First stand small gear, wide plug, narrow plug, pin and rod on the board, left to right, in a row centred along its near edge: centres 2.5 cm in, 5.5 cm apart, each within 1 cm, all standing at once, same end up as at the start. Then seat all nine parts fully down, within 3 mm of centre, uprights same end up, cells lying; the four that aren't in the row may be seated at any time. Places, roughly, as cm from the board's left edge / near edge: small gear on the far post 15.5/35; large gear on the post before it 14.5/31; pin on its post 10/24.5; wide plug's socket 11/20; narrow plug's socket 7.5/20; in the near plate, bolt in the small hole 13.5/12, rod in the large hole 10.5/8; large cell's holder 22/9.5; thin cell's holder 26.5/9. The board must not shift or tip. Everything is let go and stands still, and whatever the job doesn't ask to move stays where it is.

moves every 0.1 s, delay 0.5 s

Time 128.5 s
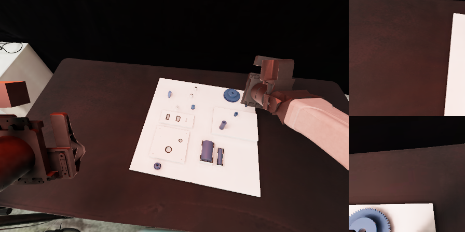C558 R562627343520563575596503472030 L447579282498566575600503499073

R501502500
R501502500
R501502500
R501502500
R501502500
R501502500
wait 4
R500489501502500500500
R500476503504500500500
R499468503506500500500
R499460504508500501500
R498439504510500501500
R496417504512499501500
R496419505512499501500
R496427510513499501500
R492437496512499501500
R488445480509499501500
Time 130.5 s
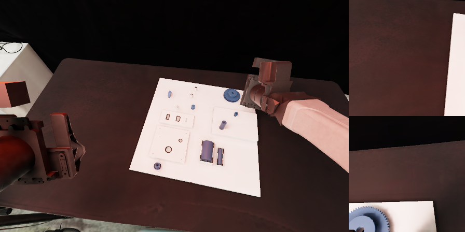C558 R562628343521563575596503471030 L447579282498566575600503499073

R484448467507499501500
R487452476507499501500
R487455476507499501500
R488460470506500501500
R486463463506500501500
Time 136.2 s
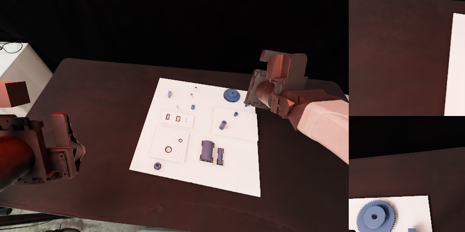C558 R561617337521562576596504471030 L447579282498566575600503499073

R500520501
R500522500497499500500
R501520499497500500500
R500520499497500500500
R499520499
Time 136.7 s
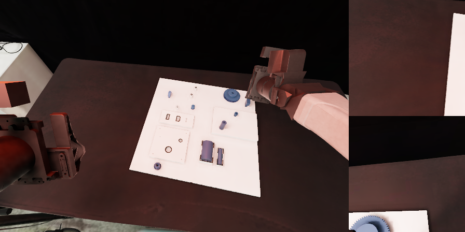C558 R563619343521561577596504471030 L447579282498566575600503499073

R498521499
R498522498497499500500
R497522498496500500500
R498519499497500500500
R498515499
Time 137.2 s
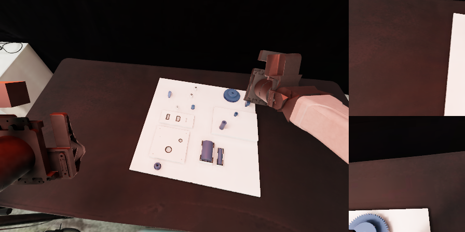C558 R563622343521561576596504471030 L447579282498566575600503499073

R499511500
R500511500
R500510500
R501510500
R501510500
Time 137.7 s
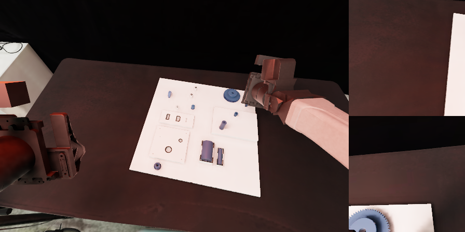C558 R562626343520562576596504471030 L447579282498566575600503499073

R500510500
R500510500
R501510500
R501510500
R500510500
R500510500
R501510500
R501510500
R501510500
R500510500
R500510500
R501509500
R500507500
R500506500
R500506500
R500506500
R501506500
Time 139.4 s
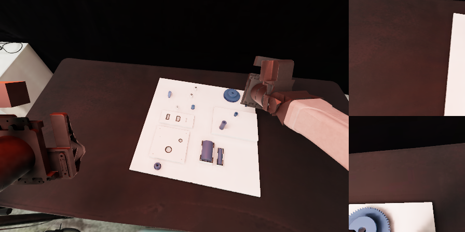C558 R562627343520563575596503471030 L447579282498566575600503499073

R500506500
R500504500
R500503500
R500502500
R500502500
R500490501502500500500
R500477502504500500500
R500469503506500500500
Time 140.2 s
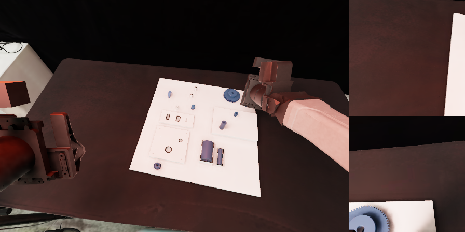C558 R562628343521563575596503471030 L447579282498566575600503499073

R499462504507500500500
R498440503509500501500
R496418504512500501500
R497420507513500501500
R497427511514500501500
R494439496511499501500
R490449480508499501500
R486451467507499501500
R487455473507499501500
R487459472506499501500
R487465468505500501500
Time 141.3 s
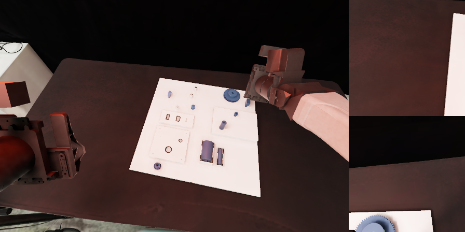C558 R561615343520559578596505472030 L447579282498566575600503499073

R486470465504500501500
R487485472503500501500
R491499480501501501500
R496508486499502500500
R500511491498502500500
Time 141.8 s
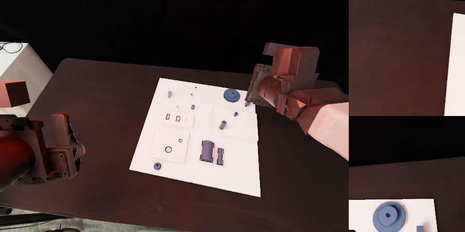C558 R556607330518558579596506474030 L447579282498566575600503499073

R500507497499502500500
R501507499
R500510499499501500500
R500514498497501500500
R500514498497501500500
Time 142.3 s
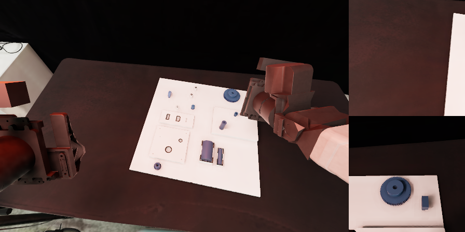C558 R551611321518561577596505474030 L447579282498566575600503499073

R500511498
R500510498498501499500
R500509499
R500508500
R500505500
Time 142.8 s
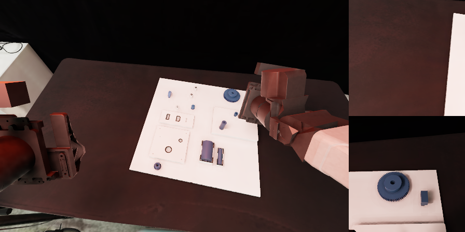C558 R551614321519562576596504472030 L447579282498566575600503499073

R501503499
hold
hold
hold
hold
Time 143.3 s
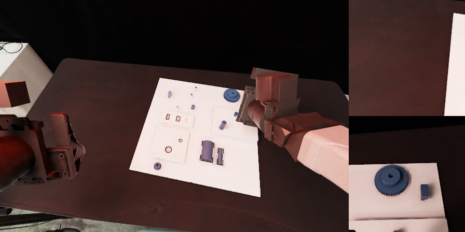C558 R551618321520563575596503471030 L447579282498566575600503499073

R507494512501499500500
R514488525502499500500
R517484532503498501500
R523480539505498500500
R527482542505497500500
R528486543503496499500
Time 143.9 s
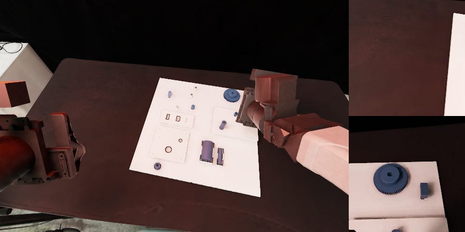C558 R551618321521563575596503471030 L447579282498566575600503499073

R520490531502496500500
R518493530502496500500
R517494532502496500500
R514492528503496500500
R509501515501497500500
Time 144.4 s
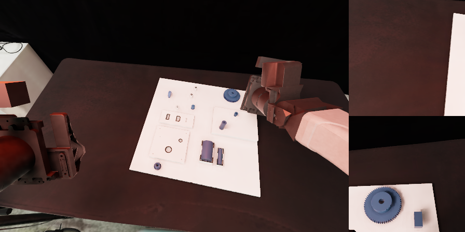C558 R558617334521561576595504470030 L447579282498566575600503499073

R503506506500498500500
R499508504500498500500
R498509503500499500500
R499511501
R500512499498499500500
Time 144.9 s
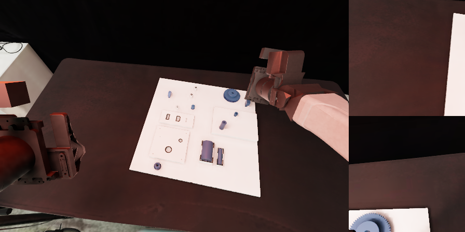C558 R563620342521562576596504471030 L447579282498566575600503499073

R499514498
R498513498
R497513499
R497513499498499500500
R496513499
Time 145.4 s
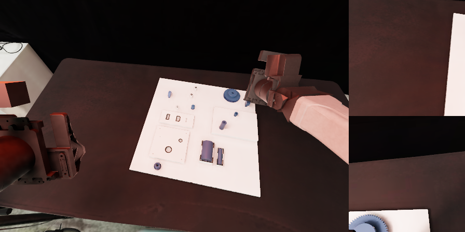C558 R563623343521561576596504471030 L447579282498566575600503499073

R497510499
R498507499
R498504500
R499503500
R499503500
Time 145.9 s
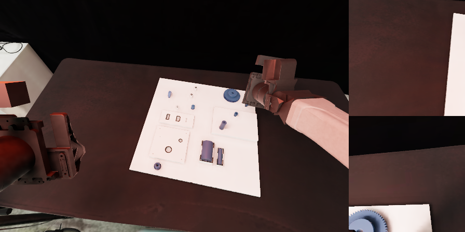C558 R563627343520563575596503471030 L447579282498566575600503499073

R499503500
R499503500
R499503500
R499503500
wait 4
R500488501502500500500
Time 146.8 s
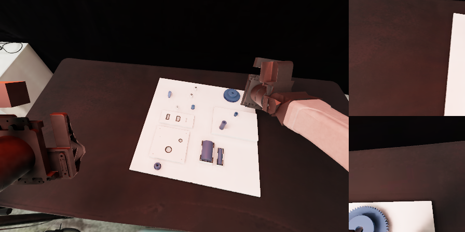C558 R563628342520563575596503471030 L447579282498566575600503499073

R500477502504500500500
R500469503506500500500
R500462504507500500500
R498440504509500501500
R497418504512500501500
R497418507513500501500
R498424512515500501500
R494435497512500501500
R489446480509500501500
R485449467507500501500
R488455475507500501500
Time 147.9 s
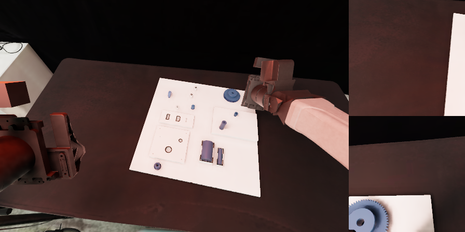C558 R562623341520564575596503472030 L447579282498566575600503499073

R489457475507501501500
R490462470506501501500
R488464463505501502500
R488479469503501501500
R492493478502502501500
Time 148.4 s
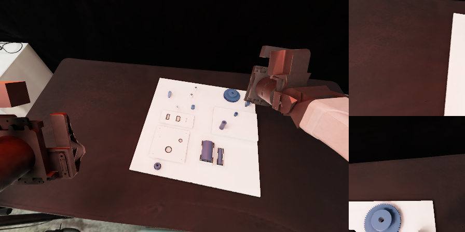C558 R557611335518559579597505474030 L447579282498566575600503499073

R497503486500503500500
R501509490499503500500
R502505496500503500500
R502506498500503500500
R502507498499502500500
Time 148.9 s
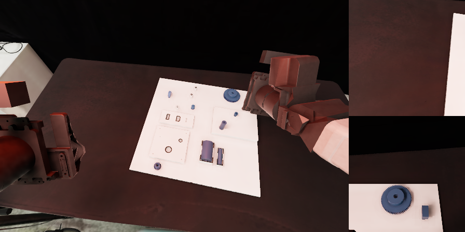C558 R551607324517559579597506475030 L447579282498566575600503499073

R502510498
R502511498498502500500
R502510498
R501508499498502500500
R501507499
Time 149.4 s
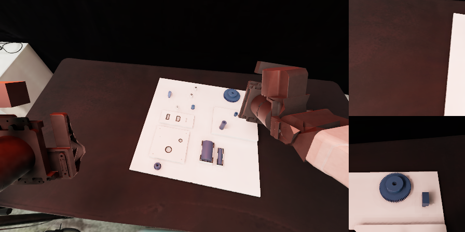C558 R551612321519561577596505473030 L447579282498566575600503499073

R501506499
R501502500
R501499499
R501498500
R501498500
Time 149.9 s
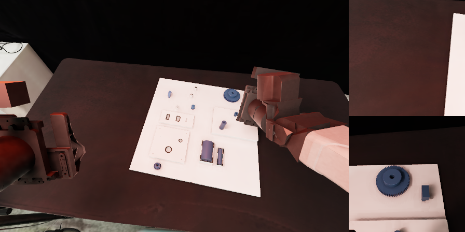C558 R551617321519563575596503472030 L447579282498566575600503499073

R501498500
R501498500
R502498500
R501498500
R501498500
R501498500
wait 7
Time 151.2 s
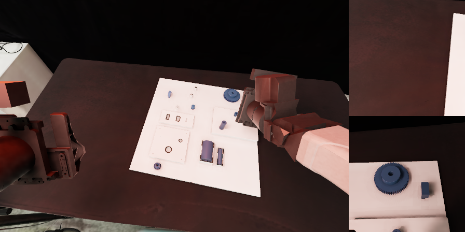C558 R551618321520563575596503471030 L447579282498566575600503499073

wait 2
R507493512501499500500
R514488524503499500500
R516484532504498500500
R523486538504498500500
R526491540502497499500
R527495542501496499500
R519497530501496499500
R517500530501496499500
R516501532501496499500
R513499528502496500500
R509509514500497500500
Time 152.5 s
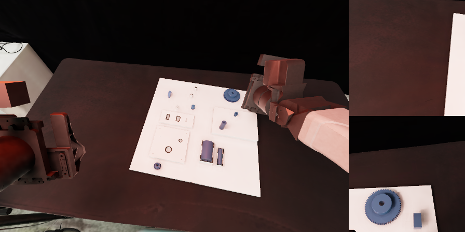C558 R559616334522561576595504470030 L447579282498566575600503499073

R502514505498498500500
R498516503
R497518502498498500500
R498518501
R498518499
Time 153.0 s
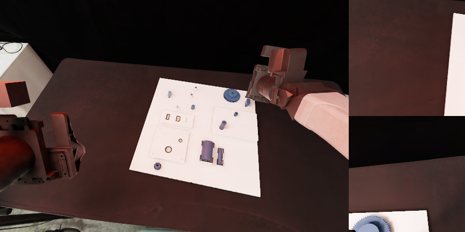C558 R564618342521561576595504470030 L447579282498566575600503499073

R497520498497499500500
R497520498497499500500
R496520498497499500500
R495521498497499500500
R495521498497499500500
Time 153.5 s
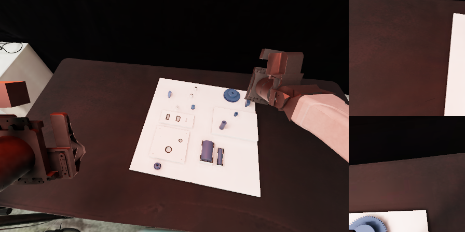C558 R564621343521561576595504470030 L447579282498566575600503499073

R495518498
R497515498
R498512499
R498511499
R498511499
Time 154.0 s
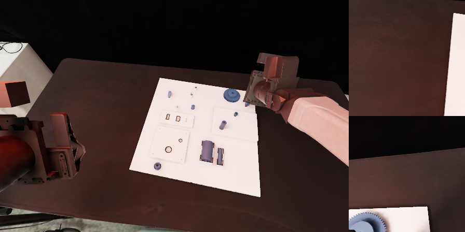C558 R563625343521562576595504470030 L447579282498566575600503499073

R498511499
R498511499
R498511499
R498510498
R499506499
R499502500
hold
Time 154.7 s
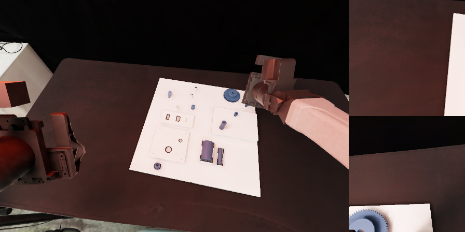C558 R563626343521562575596503471030 L447579282498566575600503499073

hold
R499499501501500500470
R500499501501500500470
R500500500500500500484
R500500499499500500492
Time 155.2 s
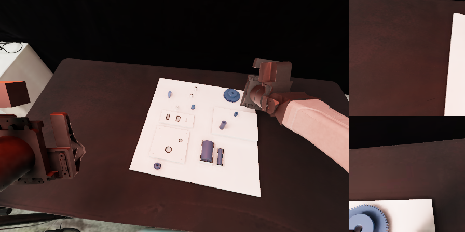C558 R562629342521564574596503471030 L447579282498566575600503499073

R500500499499500500492
R500500499500500500492
hold
hold
hold
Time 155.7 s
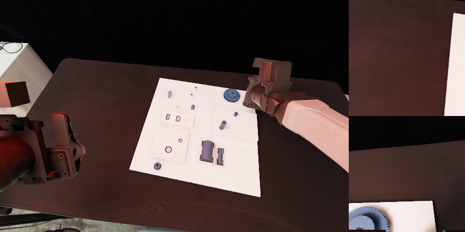C558 R562628343521563575596503471009 L447579282498566575600503499073

hold
R500489501502500500492
R500477502504500500492
R500469503506500500492
R500462503507500501492
R499441505509500501492
R498420508511500501492
R498422510512500501492
R499428515514500501492
R491425501512500501492
R483421488509500501492
R484427491510499501492
R479435489512499502492
R478452482509500502492
R475469472505501502492
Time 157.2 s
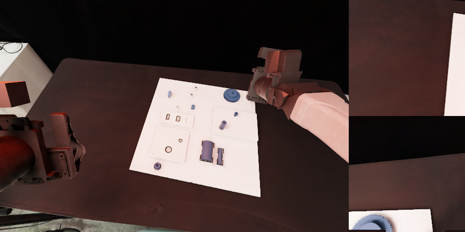C558 R562618342521562576596504471009 L447579282498566575600503499073

R480477477504501501492
R478479478505501501492
R478478477505502502492
R474476473505502502492
R481473482506501502492
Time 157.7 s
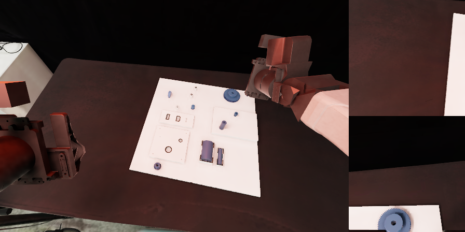C558 R552606334518560578596505473009 L447579282498566575600503499073

R481474481506501502492
R481477478505502502492
R476479473504502502492
R480478480505501502492
R480478479504502503492
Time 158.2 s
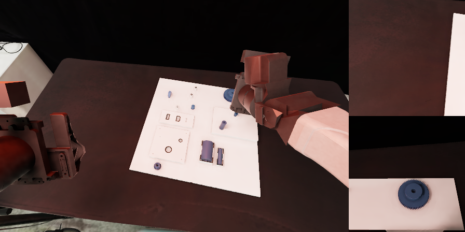C558 R540609324517562577597505475009 L447579282498566575600503499073

R481479477504503503492
R475480473504502503492
R481479480504501503492
R481480480504502503492
R481480478504503502492
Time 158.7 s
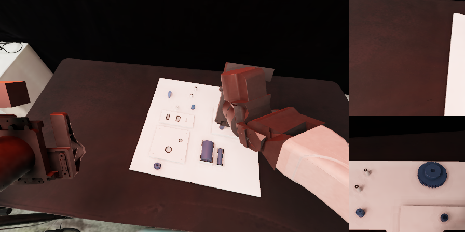C558 R530609315516562577597505476009 L447579282498566575600503499073

R475482473504502502492
R480480481504501503492
R481478482505502504492
R480477481505503504492
R474476477505503504492
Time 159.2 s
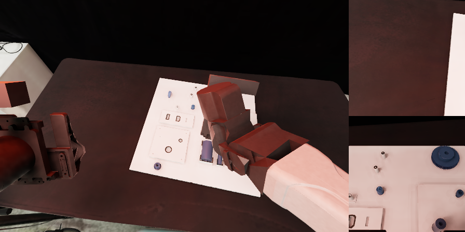C558 R520610305516563576597505476009 L447579282498566575600503499073

R478476483505502505492
R477477486505502505492
R475479487505503505492
R468480484505502504492
R471478492506502505492
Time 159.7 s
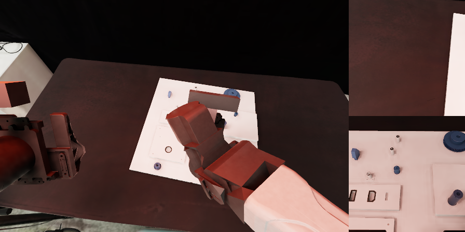C558 R509611295515564576597504477009 L447579282498566575600503499073

R479493494504502504492
R489508494502503502492
R493516492
R496522493500502500492
R500522496
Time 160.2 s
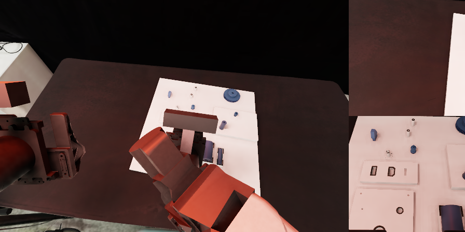C558 R498610285513563576598505479009 L447579282498566575600503499073

R502518500500502499492
R502514501
R501508501
R501507501
R501505501501502500492
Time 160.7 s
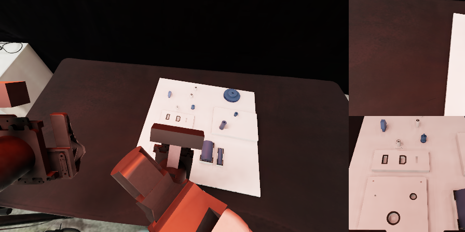C558 R495617282514563576597506477009 L447579282498566575600503499073

R501506500
R501507500500501499492
R500507500
R500505501
hold
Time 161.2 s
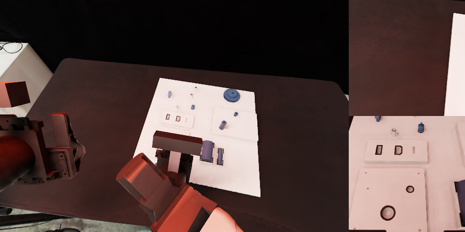C558 R496622282516563576597505476009 L447579282498566575600503499073

hold
R499497502
R499497502
R499497501
R499497501
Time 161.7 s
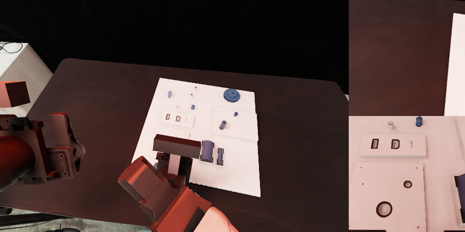C558 R496626281517563575597503475009 L447579282498566575600503499073

R499497501
R499497501
R499498501
R499497502
R499498501
R499498501
R499498501
R499498501
R499498501
R499498501
R499498501
R499498501
R499498501
R499498501
R499498501
R499498501
R499498501
R499498501
R499498501
R499501502500501500492
R498503503
R499506502
R499508502499501499492
R499506502
R500507501
R499505501499500499492
R500506501
R500508501498500498492
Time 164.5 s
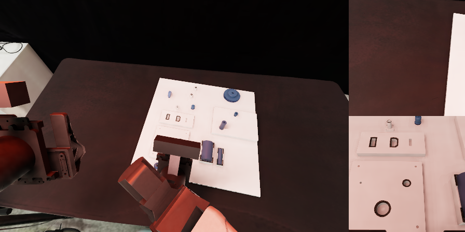C558 R496627282518563575597503474009 L447579282498566575600503499073

R500511500498500497492
R500500500500500500492
R500500500
hold
hold
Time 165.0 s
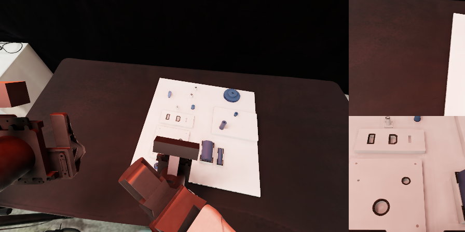C558 R496629282519563575597502474009 L447579282498566575600503499073

R500498500500500501492
R499494500
R499494500501500501519
R499493501501500501519
R497486502503500504518
R495480504504500506500
R494472505506500507500
R495464504507500508500
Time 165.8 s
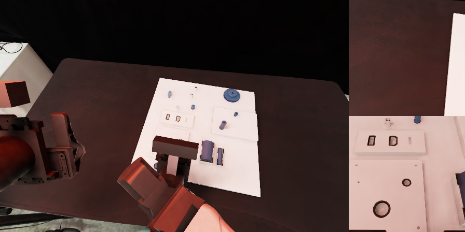C558 R496629282520563575596501474010 L447579282498566575600503499073

R498453505506499507500 L507501508501501500460
R502445505504499506500 L514501515502501500460
R503448505502499504500 L515502518502501500469
R513452503503498504500 L519502523502502499490
R524459499503496504500 L520499529504502499507
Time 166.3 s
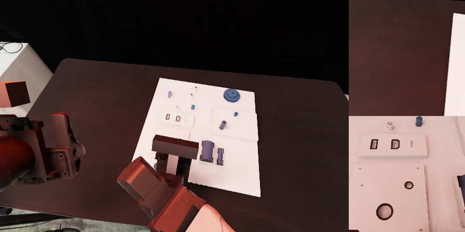C558 R495626283518561577596505474028 L447579282498566575600503499073

R537464494501496501500 L524496534505503499500
R535477493499497499500 L519494527505502499500
R535484492498496498500 L519497526504502499500
R539489489497494497500 L520500528504502500500
R545487488497494496500 L525504533503503500500
